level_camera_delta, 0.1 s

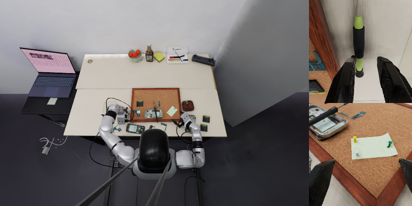R 159 959 355, -64 38 67, 72 -1 69, 82. L -236 972 386, -2 97 24, -100 -2 1, 26. Camera 1002, -1 90 44, 100 1 0

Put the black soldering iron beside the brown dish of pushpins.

L504479501501500498501
